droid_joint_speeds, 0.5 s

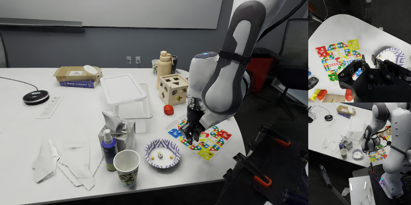R joints 5 33 1 -147 -4 176 21, 387 56 90, -8 0 -100, 20 98 -1, 31. Camera 167 515 590, 58 -59 -56, -70 -72 4

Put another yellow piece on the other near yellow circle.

[0.37, 0.29, -0.09, 0.51, 0.15, -0.10, 0.38, 0.64]
